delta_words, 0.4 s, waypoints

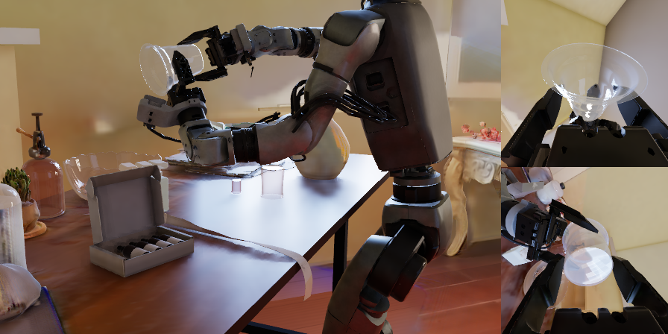R -117 30 1104, -76 21 -61, -38 -91 16, 61. L -142 44 1080, -34 -74 58, 26 -66 -70, 69. Camera 308, 0 21 98, 100 -1 0

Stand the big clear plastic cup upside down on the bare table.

R right 0 close 16 L right 0 open 13
